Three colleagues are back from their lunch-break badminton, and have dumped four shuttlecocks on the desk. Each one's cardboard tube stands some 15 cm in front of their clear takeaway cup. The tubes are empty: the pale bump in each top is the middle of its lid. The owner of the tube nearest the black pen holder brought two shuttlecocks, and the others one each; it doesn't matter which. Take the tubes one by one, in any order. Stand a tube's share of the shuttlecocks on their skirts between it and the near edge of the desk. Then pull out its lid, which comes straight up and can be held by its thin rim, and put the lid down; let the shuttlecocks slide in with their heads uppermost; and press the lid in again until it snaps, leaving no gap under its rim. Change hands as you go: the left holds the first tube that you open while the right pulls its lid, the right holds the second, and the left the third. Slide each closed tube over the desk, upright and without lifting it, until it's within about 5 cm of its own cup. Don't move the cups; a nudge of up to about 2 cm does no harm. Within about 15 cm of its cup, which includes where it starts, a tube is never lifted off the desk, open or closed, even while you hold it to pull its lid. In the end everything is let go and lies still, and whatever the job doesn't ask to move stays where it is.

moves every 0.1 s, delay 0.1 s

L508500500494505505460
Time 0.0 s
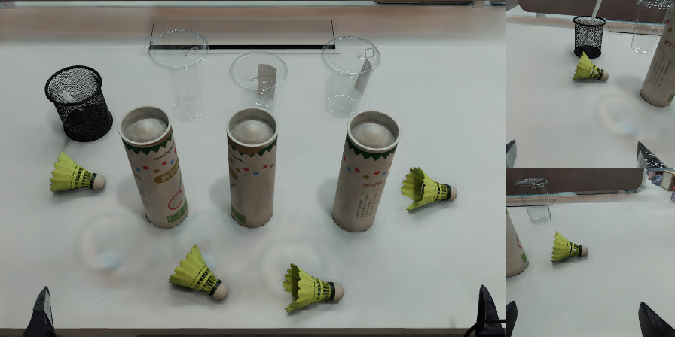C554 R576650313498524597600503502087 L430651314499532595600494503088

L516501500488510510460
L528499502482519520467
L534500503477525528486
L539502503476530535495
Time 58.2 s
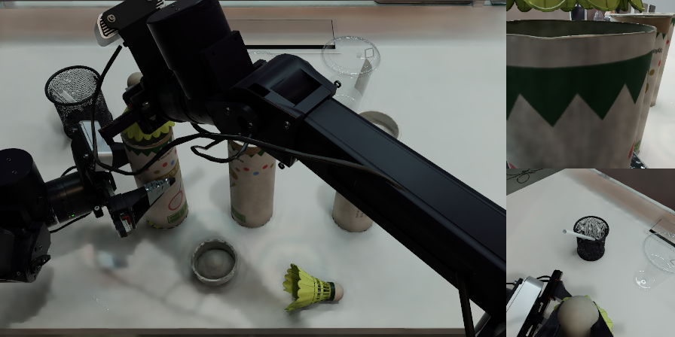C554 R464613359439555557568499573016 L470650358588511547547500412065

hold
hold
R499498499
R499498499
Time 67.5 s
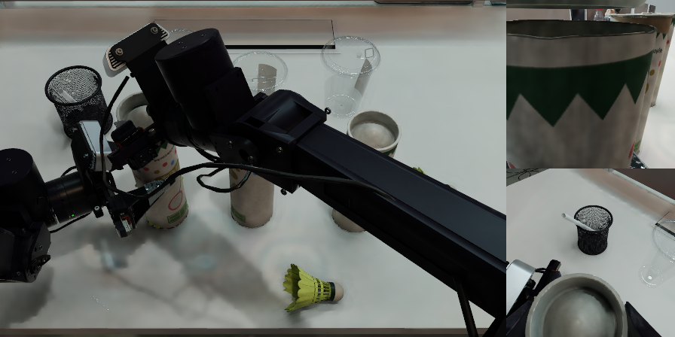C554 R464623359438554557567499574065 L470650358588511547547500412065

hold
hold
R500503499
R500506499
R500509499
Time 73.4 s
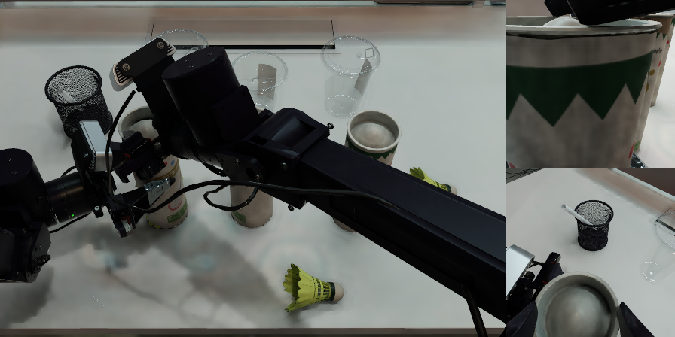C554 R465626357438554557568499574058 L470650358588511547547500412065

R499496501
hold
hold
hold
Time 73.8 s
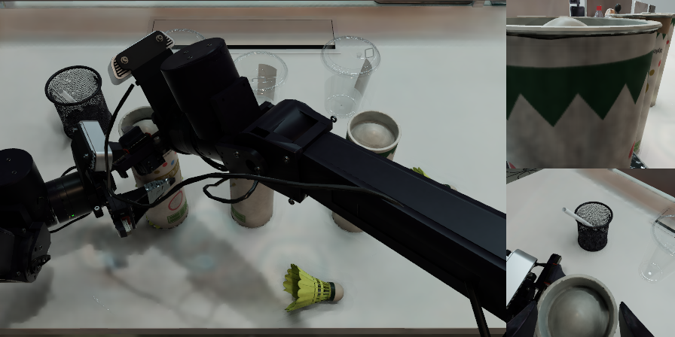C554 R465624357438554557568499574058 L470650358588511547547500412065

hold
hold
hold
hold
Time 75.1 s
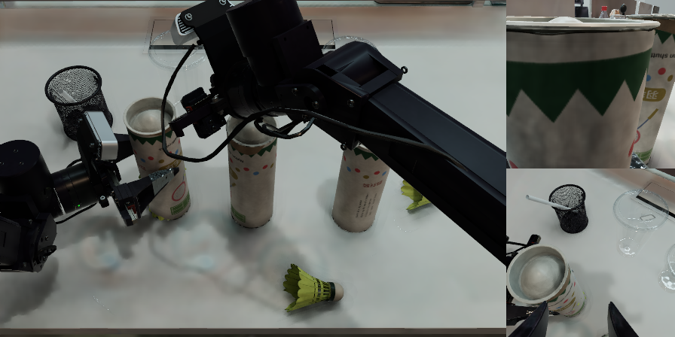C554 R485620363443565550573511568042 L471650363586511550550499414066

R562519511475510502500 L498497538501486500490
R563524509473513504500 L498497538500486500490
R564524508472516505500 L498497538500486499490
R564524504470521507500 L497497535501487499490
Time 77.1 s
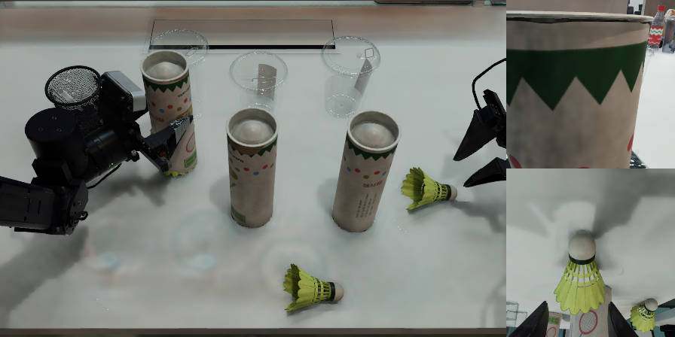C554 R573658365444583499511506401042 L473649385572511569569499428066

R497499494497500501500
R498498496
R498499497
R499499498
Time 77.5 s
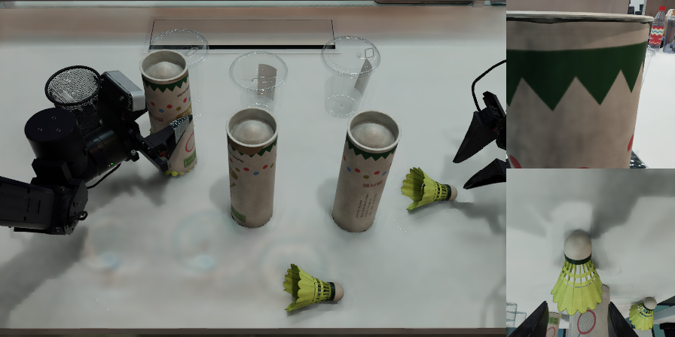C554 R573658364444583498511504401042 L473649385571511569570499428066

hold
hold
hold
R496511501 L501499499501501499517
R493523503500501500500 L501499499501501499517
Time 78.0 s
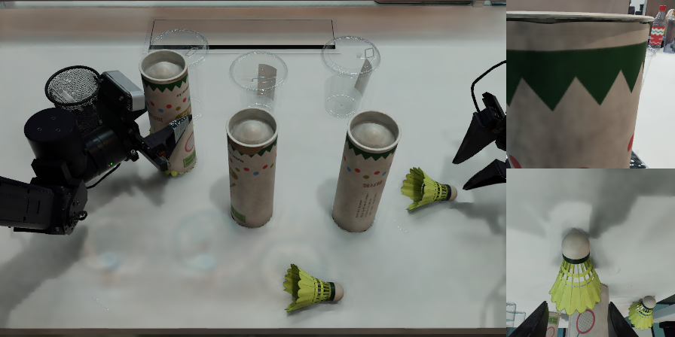C554 R573659363443582497511503401042 L473649385571511569570499429066

R489534506501502500500 L498498496501501500515
R488538508502503500500 L499496491501503500500
R490531507502502500500 L489494483502503499500
R492521506 L481491475502503499500
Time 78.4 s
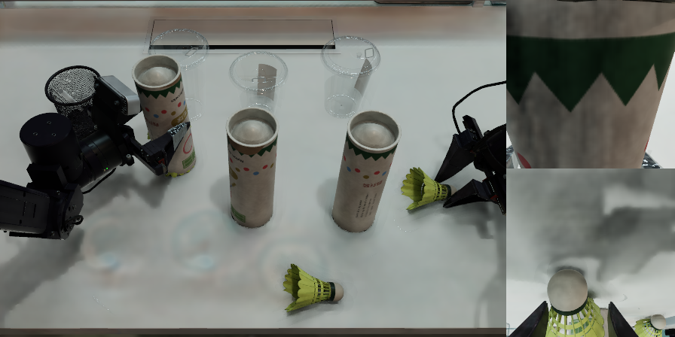C554 R569670363443582496509501400042 L470651385570513571571498430081

R496512504 L481491476503503499500
R499506502 L487490480503503500500
R502505501 L497492488503504500500
R502506501 L503492494503504500500
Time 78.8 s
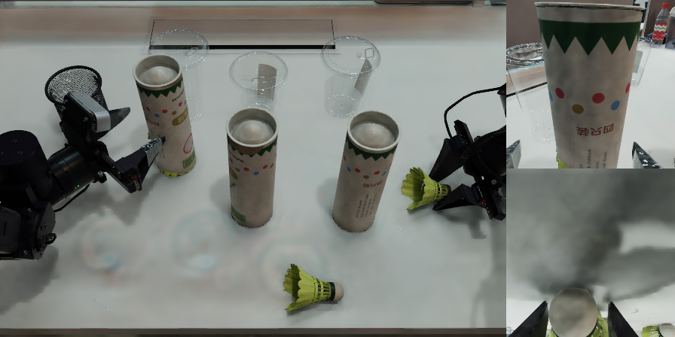C554 R566673364442581498508503400042 L462651377569513571572498430081

R502505501 L505493497503503499500
R502505501 L505493497502503499500
R502505501 L505494497502503499500
R502505501 L505495497502503500500
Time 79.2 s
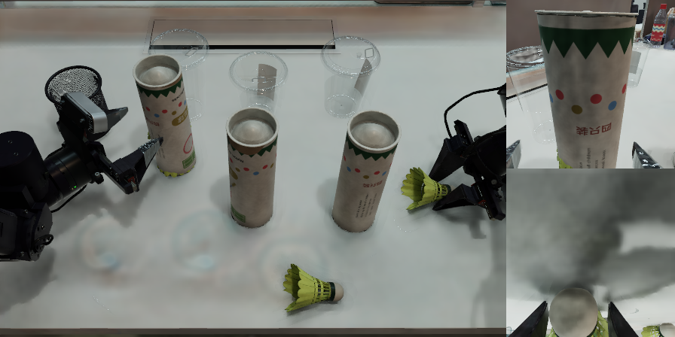C554 R566673365442581498508503400042 L461650376570512571571499430081

R502504501 L504495498
R502504501 L503497499
R502504501 L502497500
R502504501 L501498500
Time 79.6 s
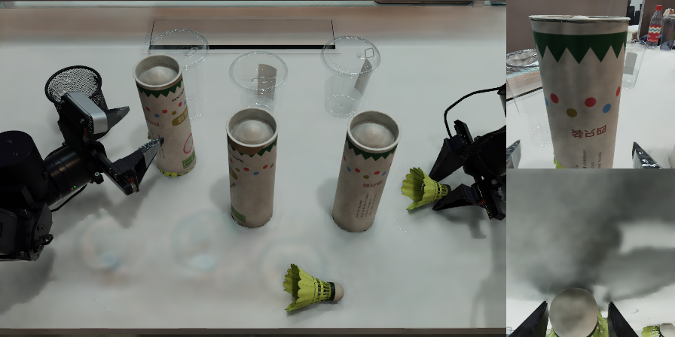C554 R566673365442581498508503400042 L462649376571511570570499429081

R501504501
R502504501
R502504501
R502504501
R502504501
R502504501501500498460 L504492492494500498500
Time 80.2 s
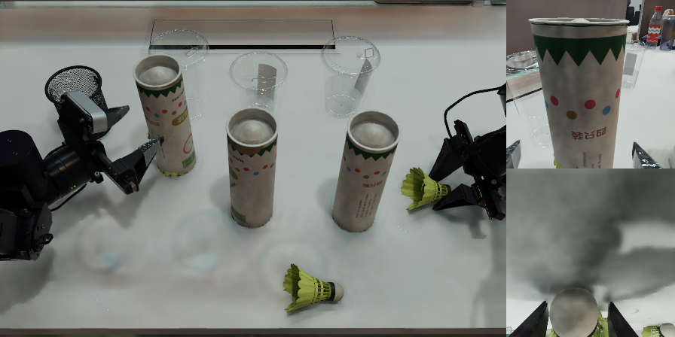C554 R566673365442581498507503400042 L462649376571511570570500429081

R502504501501500498460 L509484485489500496500
R502494498503497498472 L520473475482500495500
R501485496505494498476 L529470468476500494500
R496479488518481500476 L538468467477502496500
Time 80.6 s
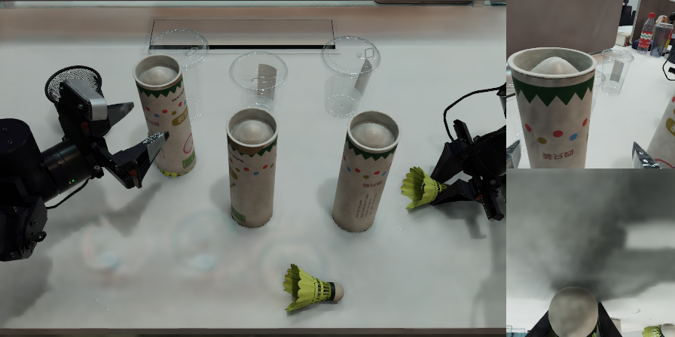C554 R566673365442582499509505401025 L467638369573516567569488428081

R489473481530470504476 L543473470478503499500
R481471481542463507490 L549478475483503504500
R477472483548461508490 L553479477487502508500
R474475484551461507490 L556485480491501512500
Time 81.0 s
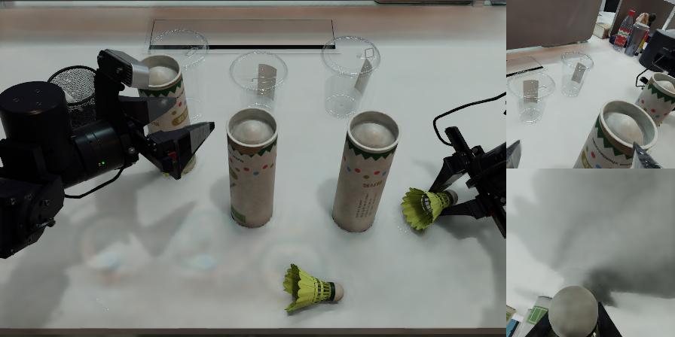C554 R564669357443582505538532413025 L483624358576526559565474428081

R472475486553462506490 L557487482494501515500
R469475487555463505490 L558492484496500518500
R468475487555464504490 L559497486498499519500
R468476487556465502490 L558505488500498520500
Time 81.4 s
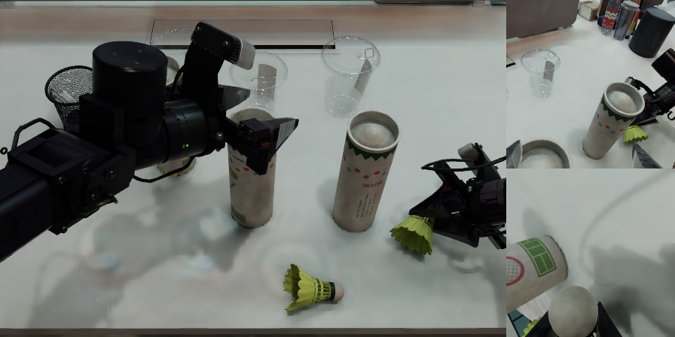C554 R555666346432569525566572479025 L510614350572543554566481427081

R468476487557466501490 L556507491501497520500
R468477487558468499490 L541511497502497516500
R468477487558468498490 L527514501502497511500
R468479488558470496490 L511512504501497507500
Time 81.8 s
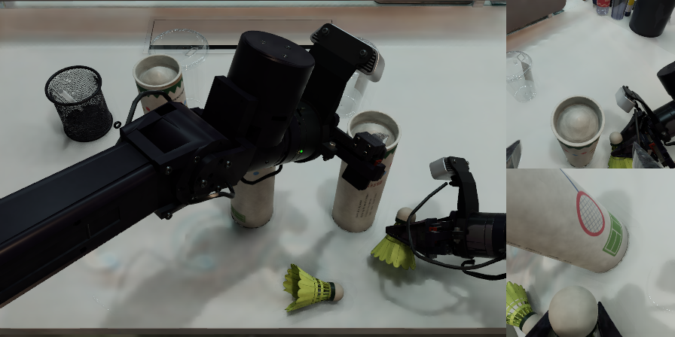C554 R546664339422552536563558552025 L531615345563554555568496426081

R469482488558472495490 L502507504500497504500
R475489491547478495490 L498504502
R482496494536484496490 L498504502
R490501496520490499490 L499505502
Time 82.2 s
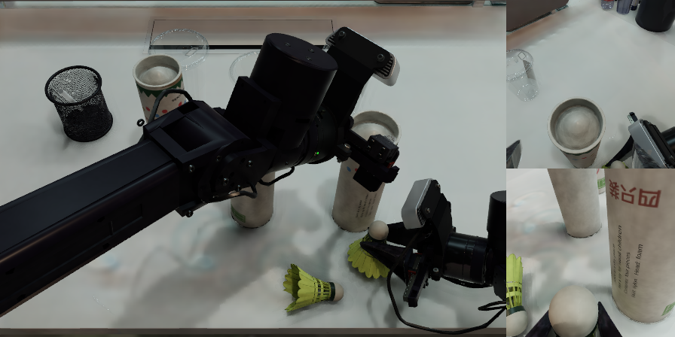C554 R538664337416537539547513588025 L532616346560556557569499428081

R494503496509493502490 L499505502
R496498496503495503490 L499504502
R496495495502495503490 L499502501
R496492496502495503490
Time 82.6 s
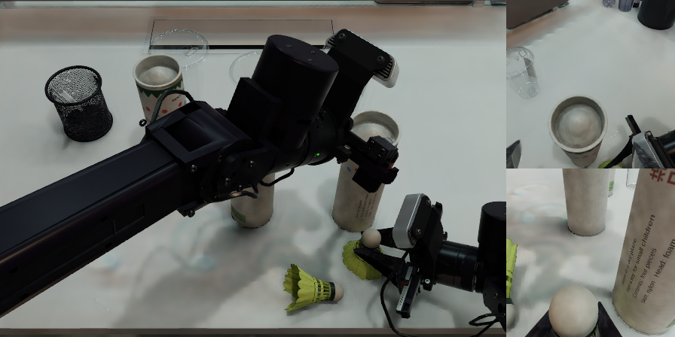C554 R536668337415534540542497591025 L532617346559557557570499428081

R497492495501496503490
R497492495501496503490
R497493495501496503490
R497494497500497502490
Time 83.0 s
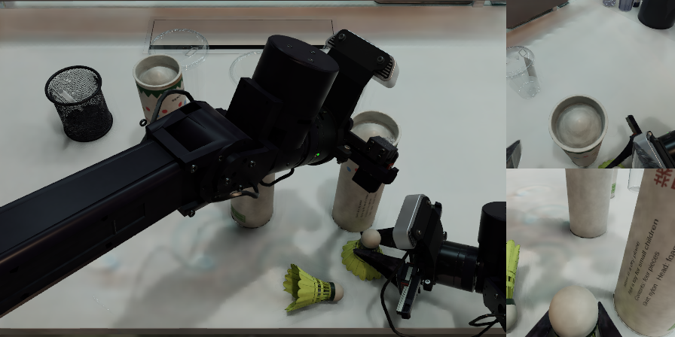C554 R535668337414533539540497591025 L532617346559557557570499428081

R499496499
R499497499
R500499499
hold
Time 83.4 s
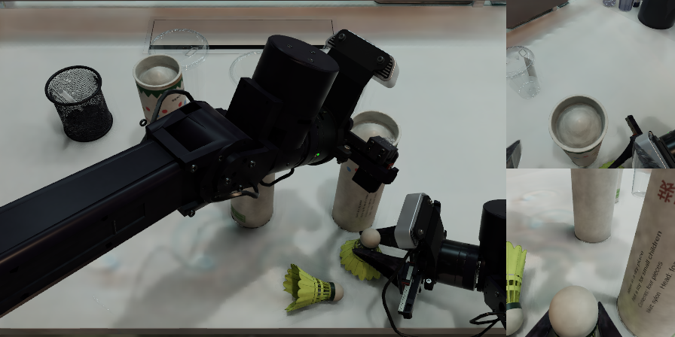C554 R535666336413531538539497592025 L532617346559557557570499428081

hold
hold
R500500500501500500540
R501500500501500500540
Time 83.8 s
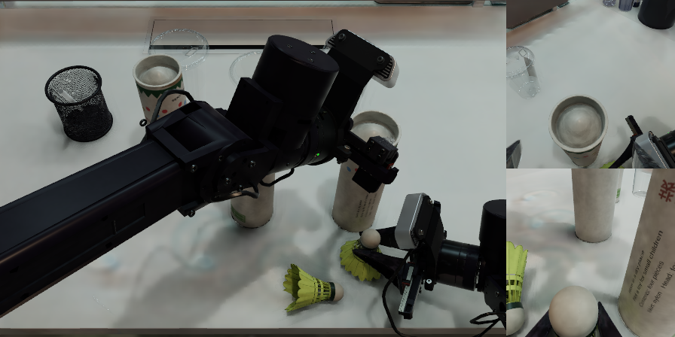C554 R535666336413532537539497592028 L532617346559557557570499428081

R506497497500500500540
R511494494500500500536
R522484497500501504522
R530476501501502507510
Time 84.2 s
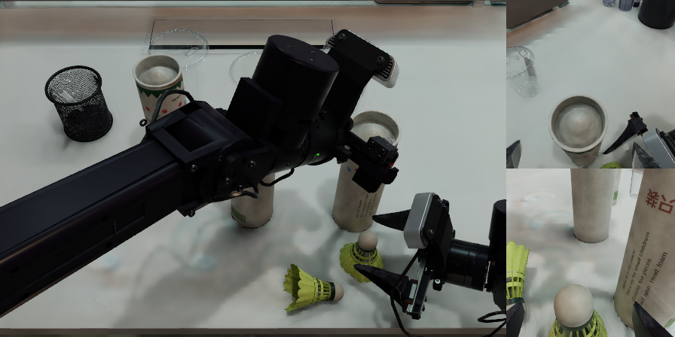C554 R538664335413530538539497592082 L532617346559557557570499428081

R526467518504504512500
R518462533507504516500
R507469534507503514500
R501477526506501510500
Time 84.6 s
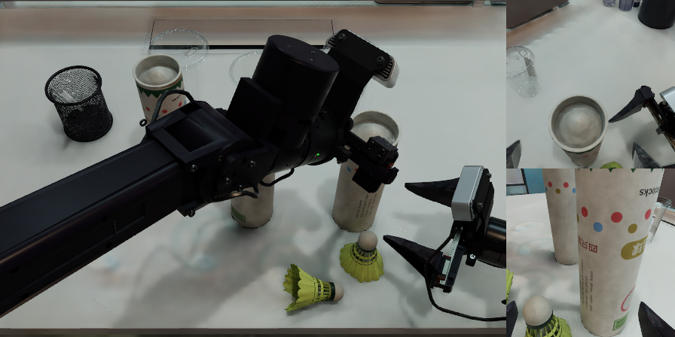C554 R547653343411515544544497590087 L532617346559557557570499428081

R499488514503501505500
R499495506
R500499502
R500501502
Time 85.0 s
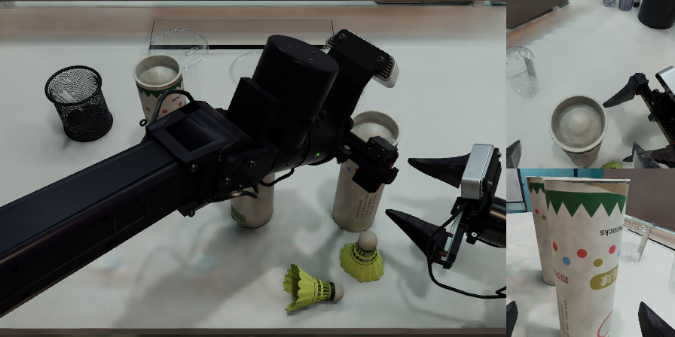C554 R547648348411507545545496589087 L532617346559557557570499428081

R500501502
R500501502
R500501502
hold
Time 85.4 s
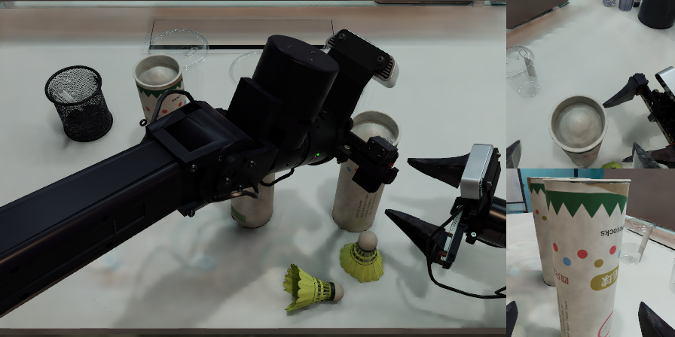C554 R547648348411507545545496589087 L532617346559557557570499428081

hold
hold
hold
hold
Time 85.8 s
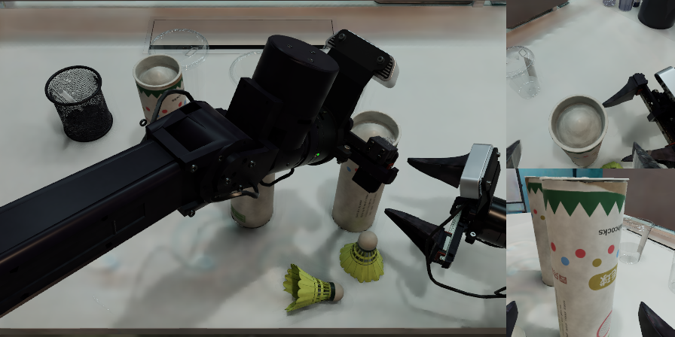C554 R547648349411507545545496589087 L532617346559557557570499428081

R492500505
R483500510
R476500515
R474501518
R476501517
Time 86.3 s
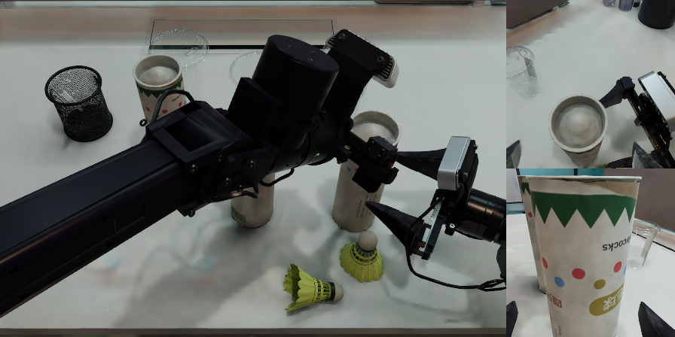C554 R540649352411507545545496589087 L532617346559557557570499428081

R479501514
R489501508
R497501504
hold
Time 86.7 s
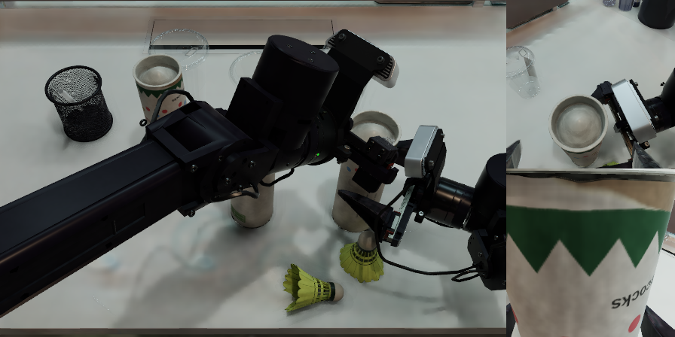C554 R532649356411507545545496589087 L532617346559557557570499428081

hold
hold
R501500500500500500460 L505508506
R501500500500500500460 L510515512
R501500500500500500460 L516522517
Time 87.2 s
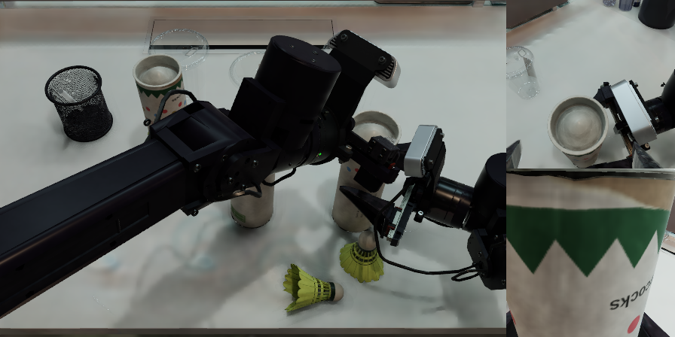C554 R532649356411507545545496589069 L533619347559558557570499428081

R500500500500500500460 L518523519
R500500500500500500460 L515517516
R500500500500500500460 L512511512
L507501506
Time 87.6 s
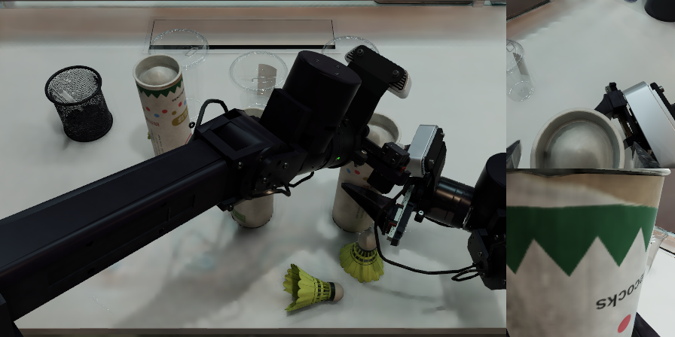C554 R532649357411507545545496589064 L539629353558559556570500429082

L503498502
L501497500
L501497500
L501498500
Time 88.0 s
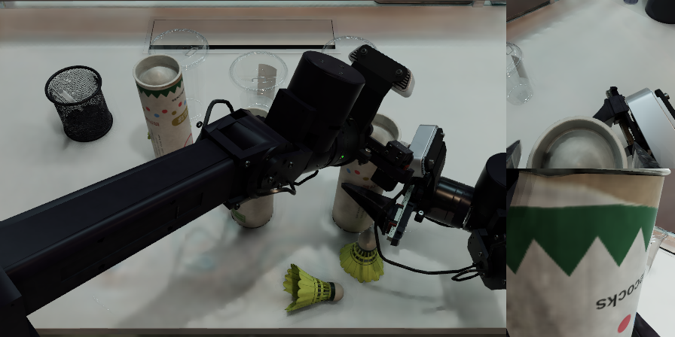C554 R532649357411507545545496589064 L540629354558558557570500429082

L501498500
L501498500
hold
hold
R500501500 L499499499500501499478
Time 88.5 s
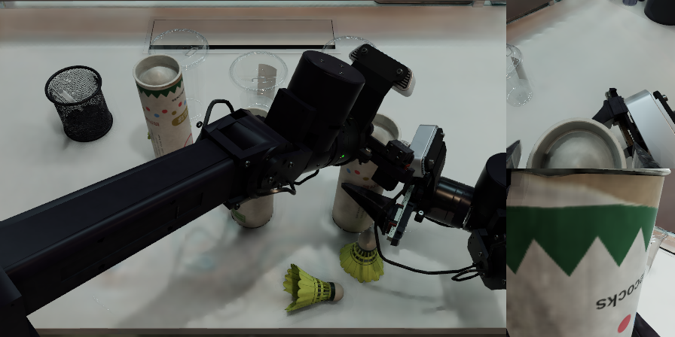C554 R532649357411507545545496589064 L540629355559558557570499428082

L498500498500500499478
R500502500 L498499498500500500487
L499498498500500500494
R500502500 L499497498500500500494
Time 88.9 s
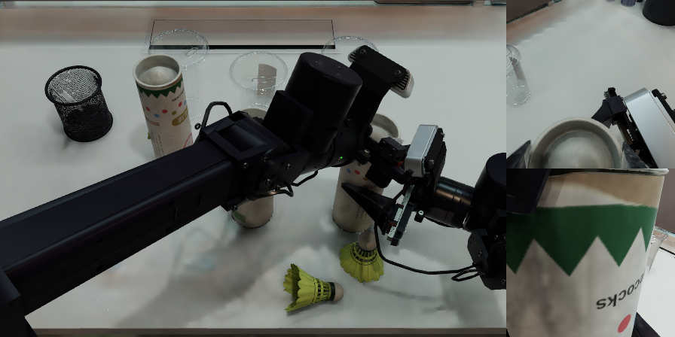C554 R532649357411507545545496589064 L540629354560557556569499428066

R500502500 L499496499500500500494
R500502500 L498494499500500500504
L499492499
R500501500 L499492499
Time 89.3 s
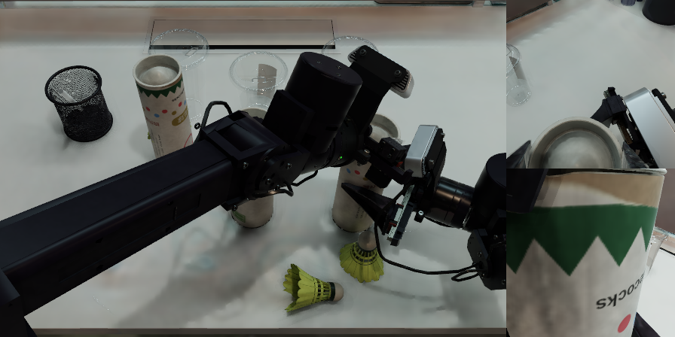C554 R532649357411507545545496589064 L540629354559558556569499428066

R501500500 L499492499
L500492500
L500492500
L500492500
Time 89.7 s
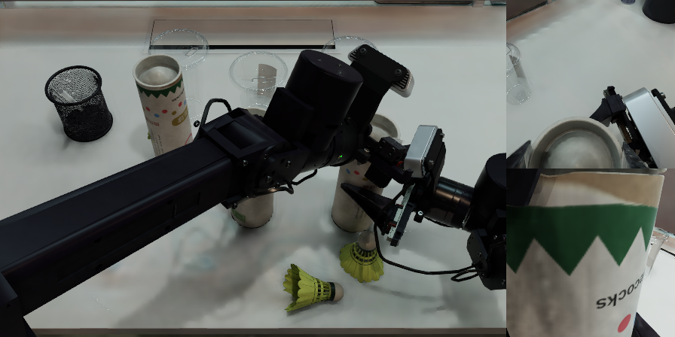C554 R532649356411507545544496589064 L540629354559558556569499428066

L500493500
L500493500
L500494500
hold
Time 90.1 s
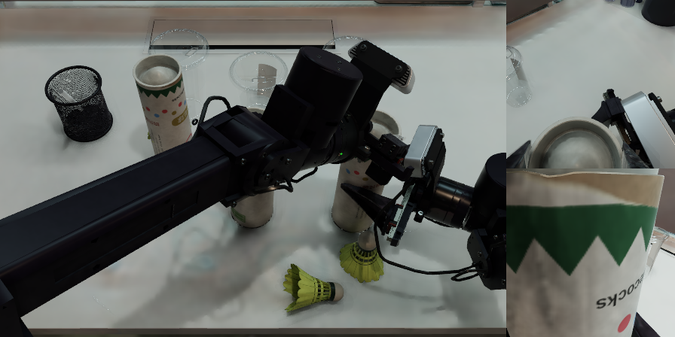C554 R532649356411507545545496589064 L540627354560557556569499428066

L500504500
L500505500
L500505500
L500505500
L500504500
L500504500
L500504500
L500503499
L499502499
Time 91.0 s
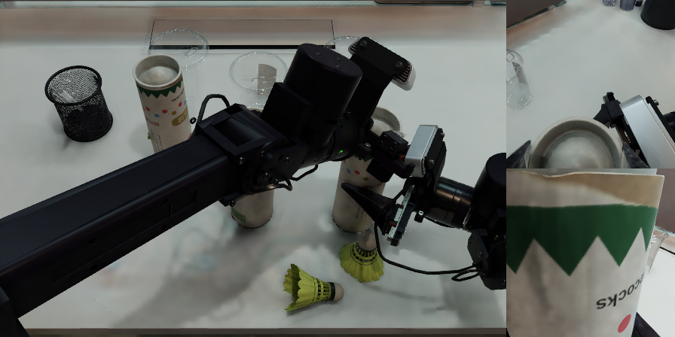C554 R532649356411507545545496589064 L540626354560556557569499428066

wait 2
L500496499
L500491499
L499483500
L498477500
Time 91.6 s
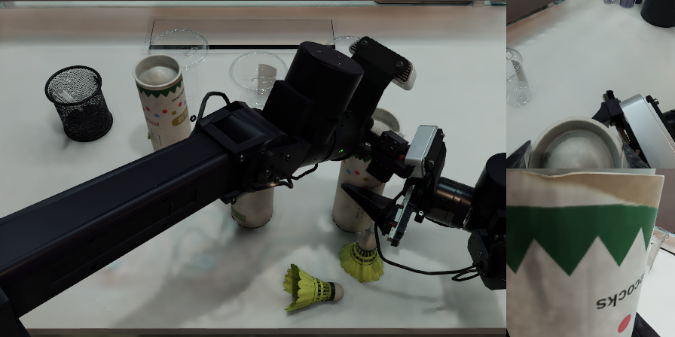C554 R532649356411507545545496589064 L540625354560558556569499428066

L486478488502500500500
L474482476504501501500
L463494468506503501500
L459505466507504500500
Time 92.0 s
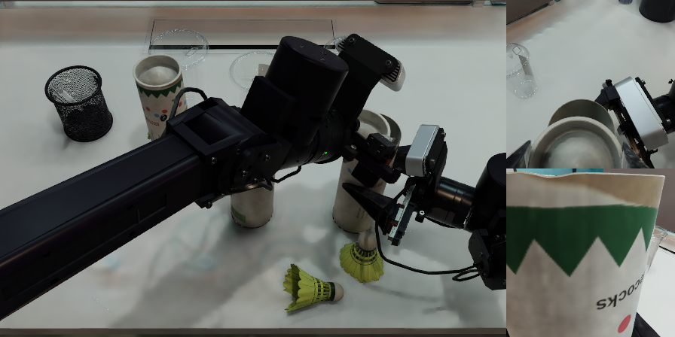C554 R533649357411507545545497589064 L532621347559559556568501427066

L462525470506505500500
L466534477505505500500
L470542485503506499500
L473544490502507497500
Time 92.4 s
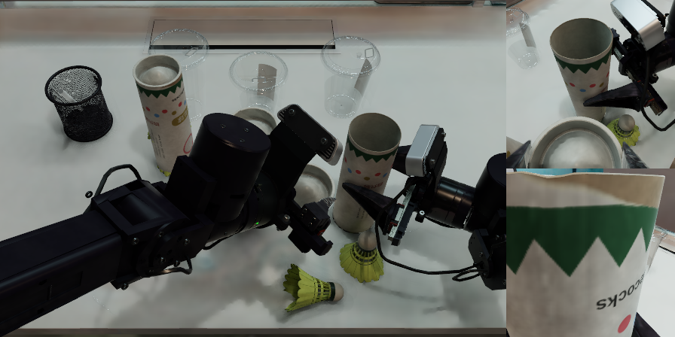C554 R533649357411507545545497589064 L518632336559559555565506424066

L474546495501507496500
L476547498501507495500
L478547500500507495500
L480549500500506495500
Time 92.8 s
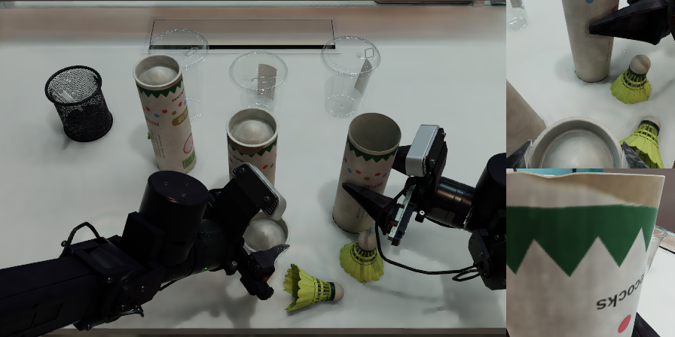C554 R533649357411507545545497589064 L504656332564560548558502419066

L488538501501505496500
L494528502502503496500
L500515503503502497500
L501510502502501498500
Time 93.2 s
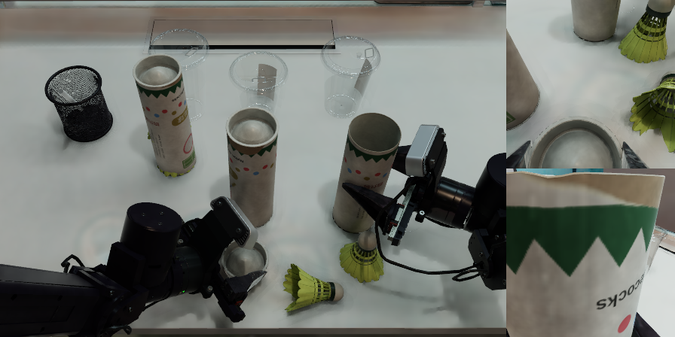C554 R533649357411507545545497589064 L499671332567560544555499417066

L503502501502501498500
L502499501
L502498501
L502498500
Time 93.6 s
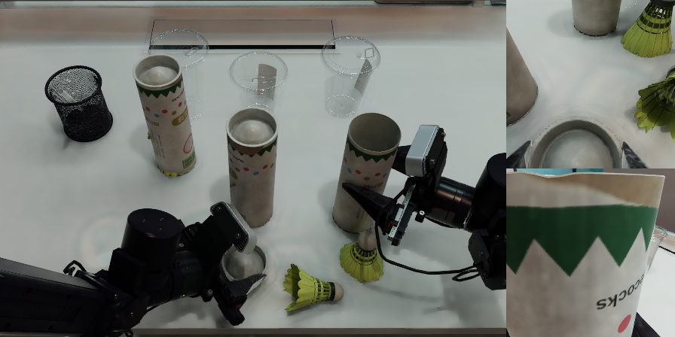C554 R533649357411507545545497589064 L499674332568559544555500416066

L501498500
L501498500
L501498500
hold
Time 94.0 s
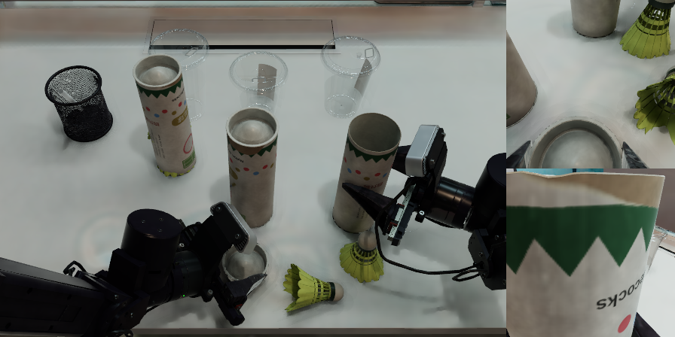C554 R533649357411507545545497589064 L499674332569558544554500416066

hold
hold
L500499500500500500515
L500499500500500500515
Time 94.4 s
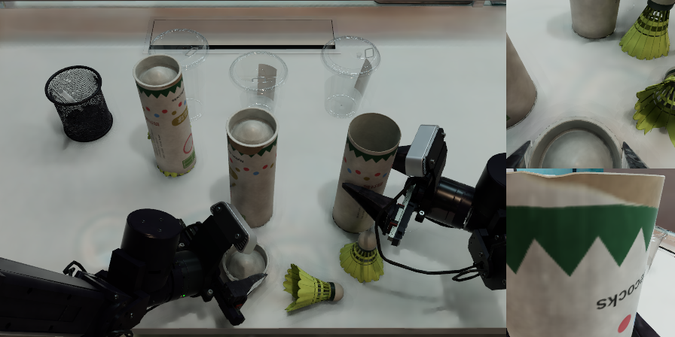C554 R533649357411507545545497589064 L499674332569557544554500416068

L497491499500500500510
L495483497
L506470494
L518463490
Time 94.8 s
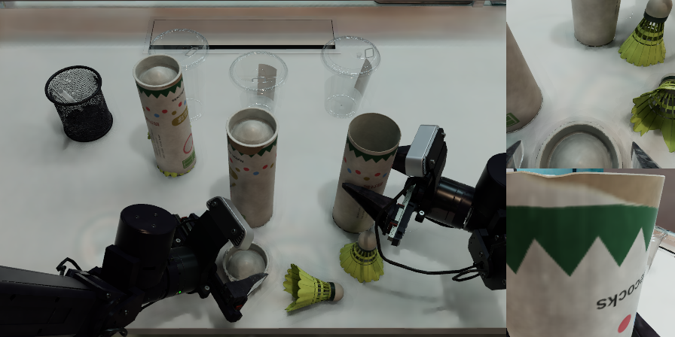C554 R533649357411507545545497589064 L498669332569557545554500416080

L540465491498498501500
L554474492497496502500
L560484494497493502500
L559489498498490501500
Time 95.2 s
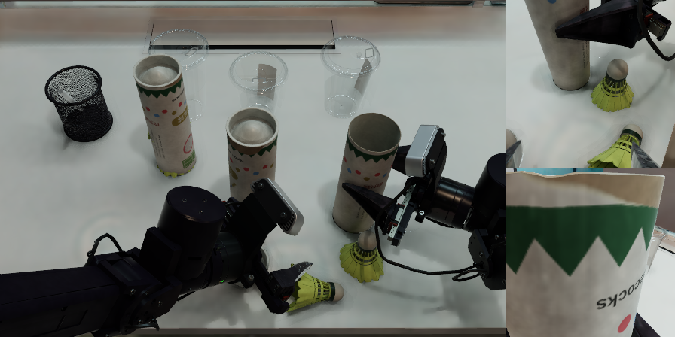C554 R533649357411507545545497589064 L516656329569556545554500416080

L544497502499491500500
L530503506499492500500
L513504506499495500500
L503501505500496500500
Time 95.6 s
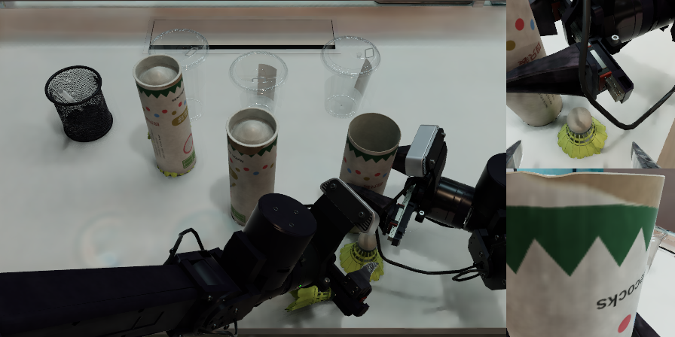C554 R533649357411507545545497589064 L533655328566557549560499420080

L500499502
L500499502
L500499503
L500499503
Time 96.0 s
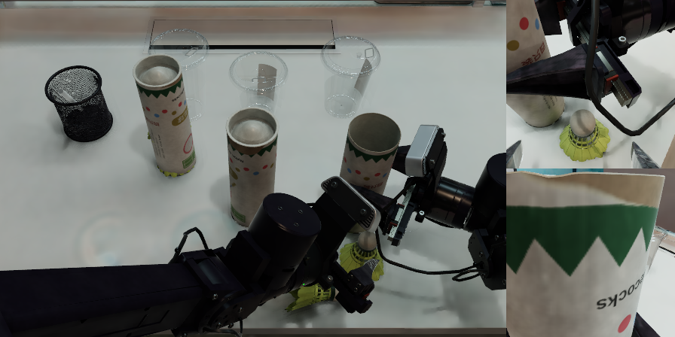C554 R533649357411507545545497589064 L533655329565557550561499421080

L500498502
hold
hold
hold
